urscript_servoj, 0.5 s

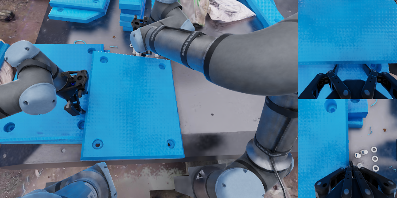R joints -65 -120 -94 -51 104 -61, 624 -61 66, -3 26 -97, 100 -5 -4, 0. L joints -70 -81 -134 -63 77 112, 365 205 89, -5 -25 -97, -100 4 4, 87. Camera 61 6 753, 41 -9 -91, -10 -99 5
servoj([-1.1318, -2.0919, -1.6480, -0.8885, 1.8166, -1.0731]) # right
rq_move(254) # right
servoj([-1.2282, -1.4143, -2.3376, -1.0934, 1.3475, 1.9579]) # left
rq_move(1) # left

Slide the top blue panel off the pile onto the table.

servoj([-1.1825, -2.0607, -1.6876, -0.8907, 1.8214, -1.1257]) # right
rq_move(255) # right
servoj([-1.3251, -1.4092, -2.3484, -1.0689, 1.3321, 1.8601]) # left
